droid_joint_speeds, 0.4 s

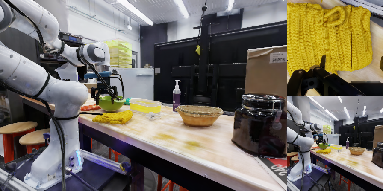R joints -1 -60 -1 -169 -8 104 -16, 221 -39 76, -9 -12 -99, -28 95 -9, 88. Camera -385 -579 235, 89 43 -13, 44 -90 0

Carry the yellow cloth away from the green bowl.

[0.02, -0.08, 0.01, -0.06, 0.00, -0.05, 0.00, 0.00]
